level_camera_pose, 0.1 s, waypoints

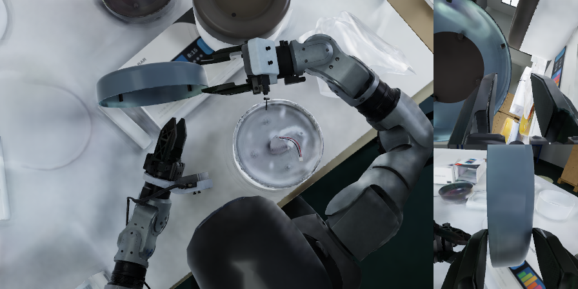R -16 715 220, -98 13 -15, -16 -11 98, 36. L -69 817 165, 29 -23 93, 34 93 12, 29. Camera 987, 0 99 16, 100 0 0
R496679305402513485484489598036 L483704291529477593534593512029

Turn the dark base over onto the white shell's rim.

R497681305401516496491472596020 L483705286529476592534593514030
